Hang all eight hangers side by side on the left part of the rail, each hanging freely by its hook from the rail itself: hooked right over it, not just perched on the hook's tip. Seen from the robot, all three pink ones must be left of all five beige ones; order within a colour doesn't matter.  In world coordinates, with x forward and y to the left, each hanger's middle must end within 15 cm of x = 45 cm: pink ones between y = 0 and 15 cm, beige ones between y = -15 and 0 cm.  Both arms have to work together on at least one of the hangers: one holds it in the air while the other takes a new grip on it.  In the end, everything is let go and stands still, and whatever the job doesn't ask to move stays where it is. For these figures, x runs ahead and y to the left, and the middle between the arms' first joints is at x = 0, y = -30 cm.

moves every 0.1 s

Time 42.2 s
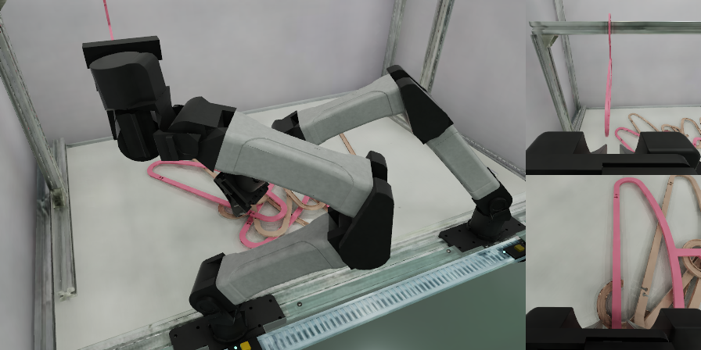C536 R490655431451577541555491583034 L450579401470509595595498530017

hold
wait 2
L500504501499499501500
R501501499 L500507502499498501500
L501517504497494504500
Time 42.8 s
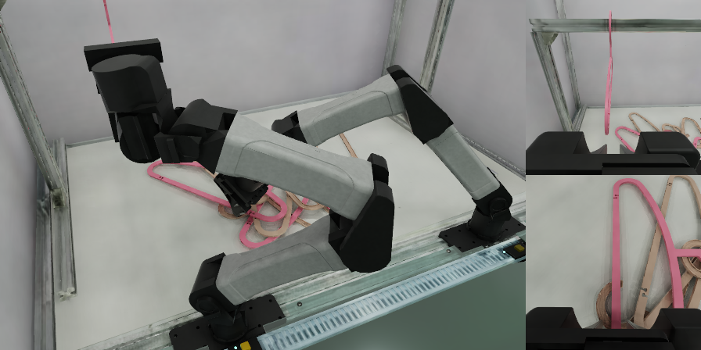C536 R490655431451577542555490583033 L450581401469510595595498531017

R501502499 L502523506496492507500
R501502499 L500528505495487509500
R501502499 L494527501495483512500
R501502499500500500480 L488521496495479514500
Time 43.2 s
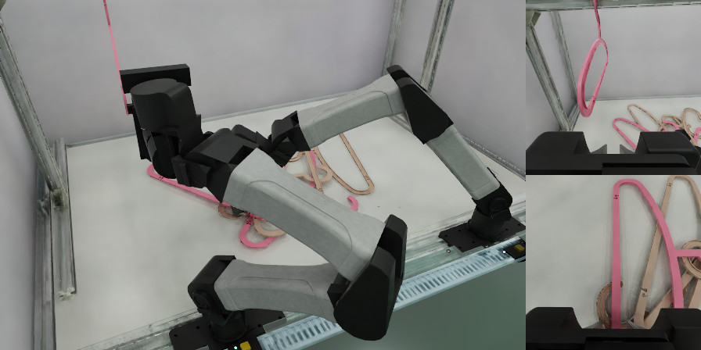C536 R490655431451576542555491583027 L456593405467514593594502533017

R501502499500500500480 L483517492496477514500
R501502499500500500478 L482510488497476514500
R502502499500500500487 L482506485497475514500
R502502499499500499488 L484503483497476513500
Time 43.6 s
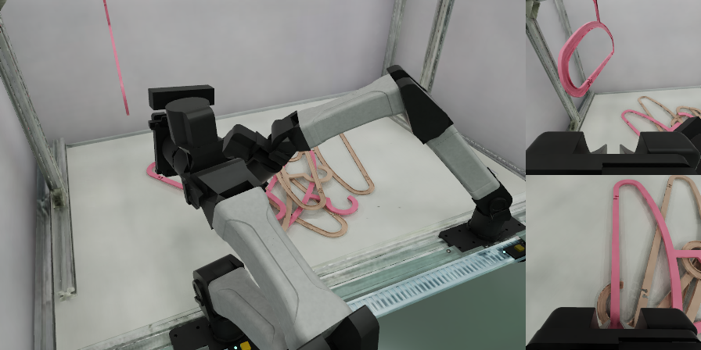C536 R489655431450576542555491583012 L458601405455516588589512543017

R502503499499500499488 L485503480496476513500
R503499499 L487505477494477514507
R503494499 L489507474492479515507
R503482499 L491511473488482519511
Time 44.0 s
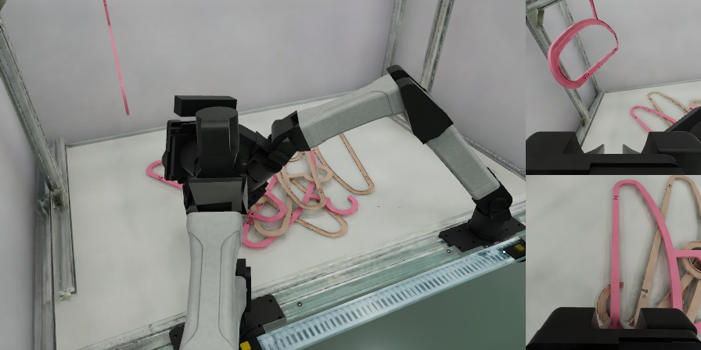C536 R489655431450576542555491583012 L460605403446515583583525549026

R503469499 L492515471484485522506
R504452503499502500490 L496519476479490529510
R505440506498505501490 L498521480475494534506
R511440517497514503490 L503520488474499539510
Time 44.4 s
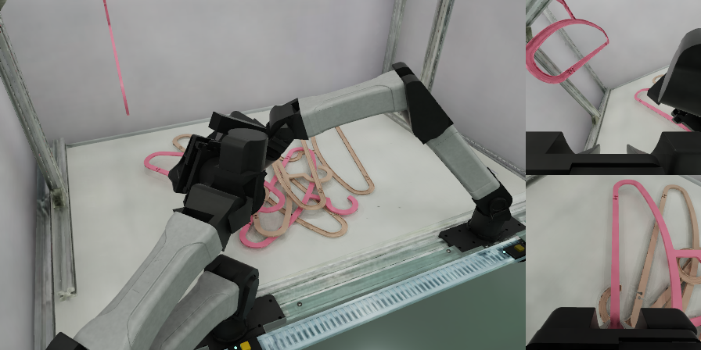C536 R488646431450576542556492582012 L463612399444516581574553541038

R520444528495523504490 L508517495473503541506
R530455542493533506490 L518513507473507542509
R537460551492541507490 L526510516474510542505
R536459550493542510490 L538505525478512538509
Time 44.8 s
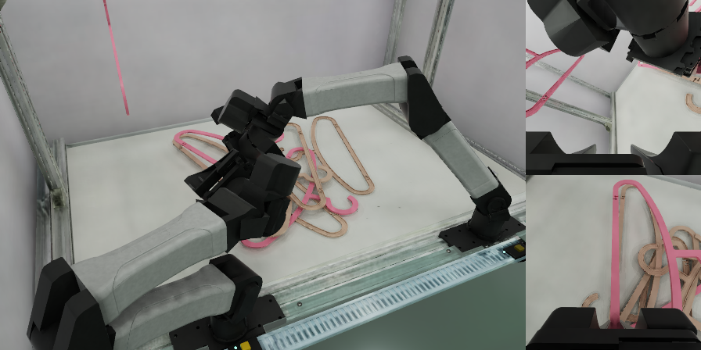C536 R492641440460577549575497567012 L467618400446516583550585517048

R532455545494540512490 L547499532482514533506
R524454531496531513490 L556494536488514526508
R517455520497523512490 L560493538493514521500
R511458509499514510490 L562494536497512515500
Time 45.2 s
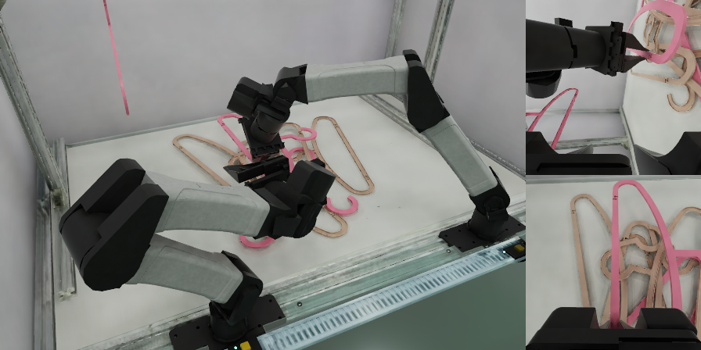C536 R499638452474578557593504537012 L483620411453516587512599488057

R508462503499508508490 L563494535501511511500
R506465502500505507490 L564497532503510507500
R506465502500504506490 L565496530506509502500
R506465502501503506490 L560497526508508499500
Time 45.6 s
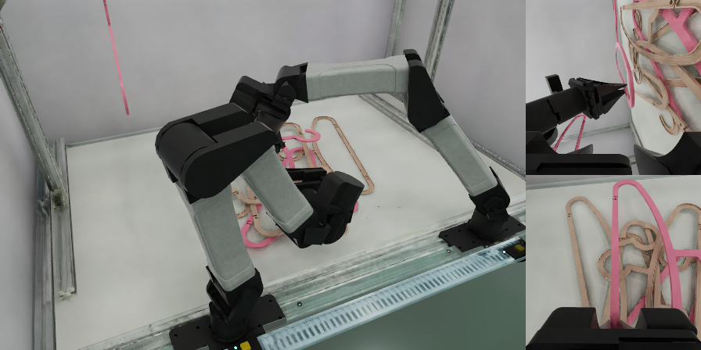C536 R499637452475578557594506533012 L500626420460513590491598481057

R506465502501503505490 L554499521509506497500
R504467502501502505490 L539497514508504496500
R502475502501501504490 L529493510507503495500
R502490502 L518488506507501493500
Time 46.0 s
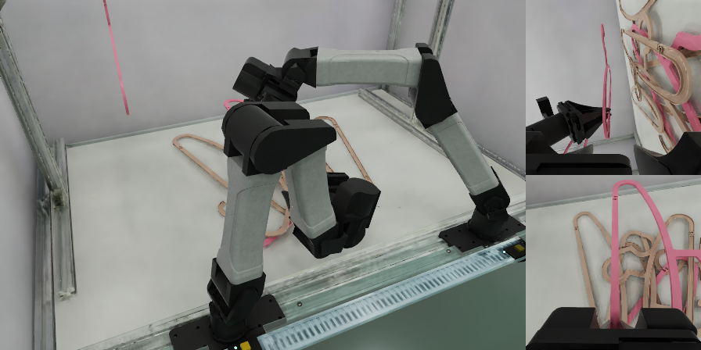C536 R500628452471576558594511532012 L510629424464510593487598484057

R503504501 L512489504505500494500
R502511501 L510492503504500496500
R501511500 L509493502503500497500
R500510500 L509494502503501498500
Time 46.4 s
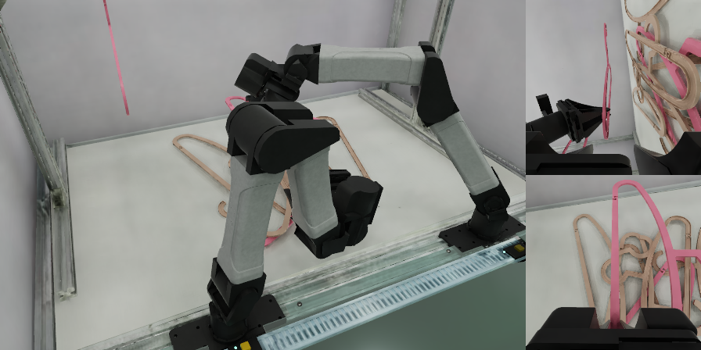C536 R501626452471576559594512531012 L511628425464508593490599487057

R499510500 L509494502502501498500
R499510499 L507495502
R499510500 L504496502
R499509499 L501498501
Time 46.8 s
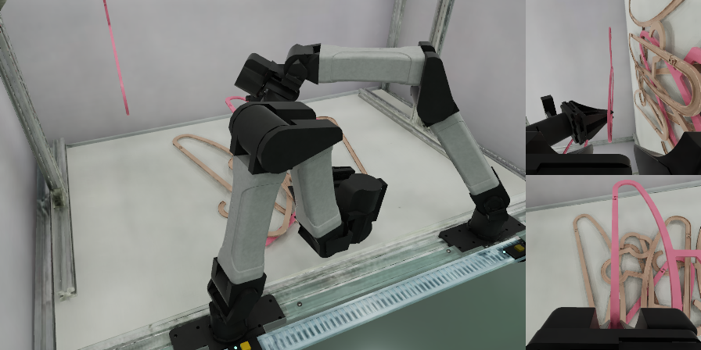C536 R501626452471576559594512531012 L513627426465508593491599489057

R499509500
R499509500
R500507500
R500504499
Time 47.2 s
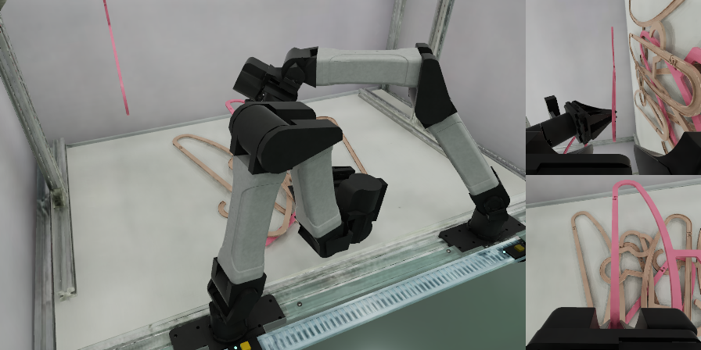C536 R501628452472576559594510531012 L513626426465507593491599489057

hold
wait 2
L499501502
L498501505501499499500
L496502512
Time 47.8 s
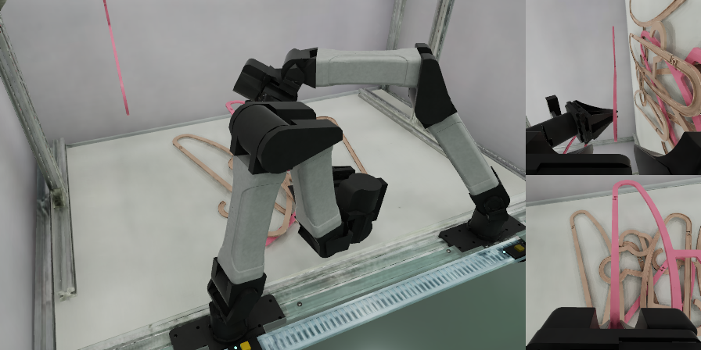C536 R501629452473576559595510531012 L513626426464507593492599489057

L495503518
R498498500 L493503524
R498498500 L493502527
R498498500 L497501524
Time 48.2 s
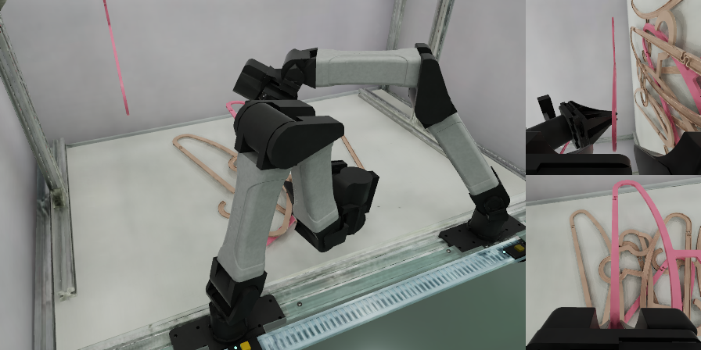C536 R501629452473577558595509531012 L510627431461507592493599489057

R498498500 L499501520500503500500
R498498500 L502502513500504500460
R498498500 L503502509500503500460
R498498500 L502503506500503501460
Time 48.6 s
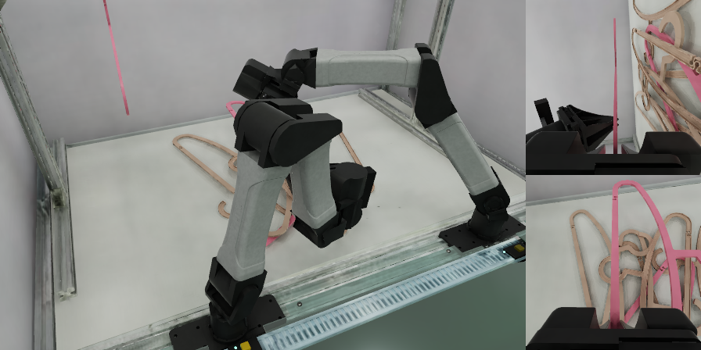C536 R501629452473577558595509531012 L510627434462507592493599490022

R498498500 L501503505500502501478
R499498500 L501502505
R498498500 L501502505
R499498499 L501502504
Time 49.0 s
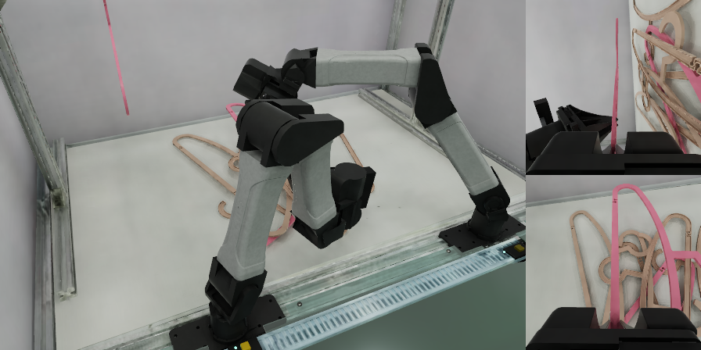C536 R501629453473576559595510531011 L510627435462506592493599490003

R499498498 L502502503
R499499498 L502501502
R499499498 L501501502
L502501501
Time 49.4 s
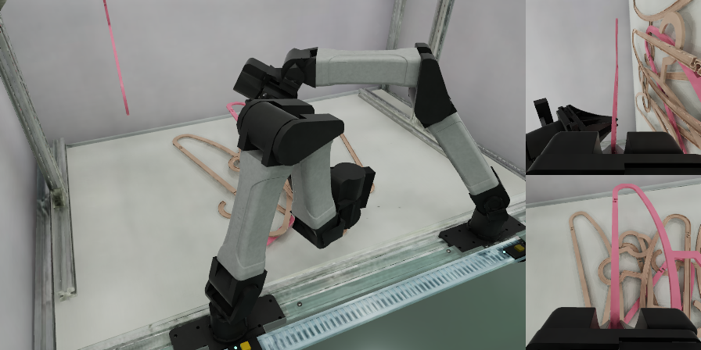C536 R501629453473576559595510530011 L510627435463506593493599490003

R499499498 L502501501
R499499498 L501501501
R499499498500500501535
R499499498500500501535
R499499498500500501531
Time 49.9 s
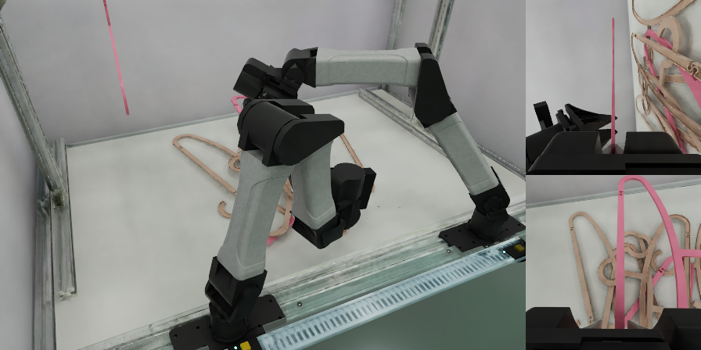C536 R501629454473576559595510530043 L510628436465507594492599490003

R499499498499500501509 L498500498
L497500497
L497500497
L497500497
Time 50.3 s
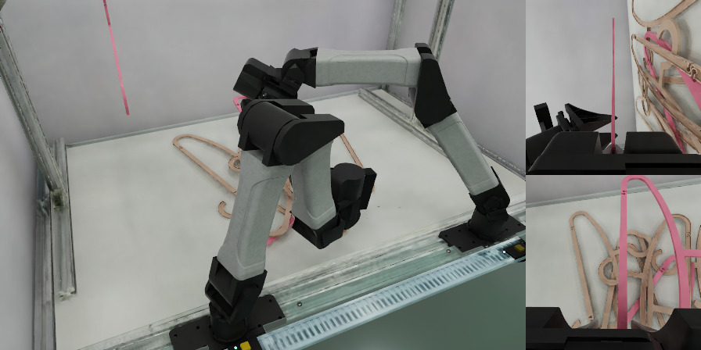C536 R501629453473576559595510531046 L511628436466507594492599490003

L497500498
R501497498 L497500498
R502495497 L498499498
R506486491 L498499498
R510477485 L499499499
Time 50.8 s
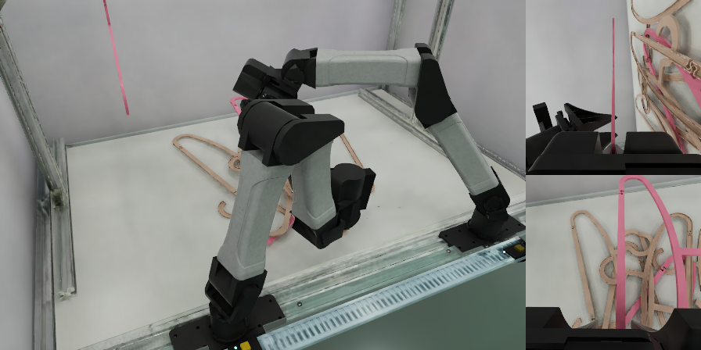C536 R501629452473576558595510531046 L510628436464507593492599490003

R522460484501501500500 L498499500500500498497
R533443486503503500500 L496498500501500497497
R549427496501504503500 L482495502503501491497
R560416507500506505500 L469490503507502484497
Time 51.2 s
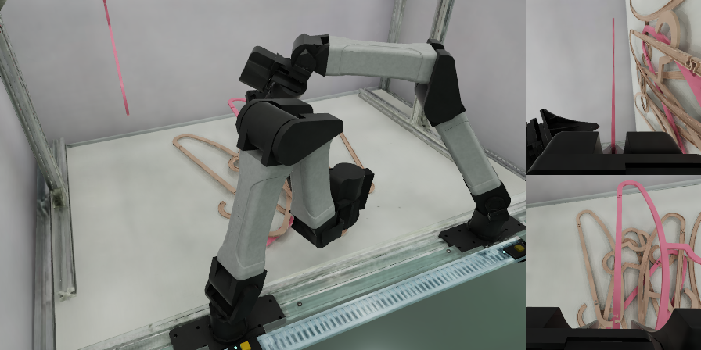C536 R505617446470577557594512532046 L507628436463507593493599489003

R565417511492505509500 L452483504510505476497
R564426511483503511500 L446479505512509470497
R558447517475504512495 L453475504512515469497
R551465520471504512495 L465474503511520470497
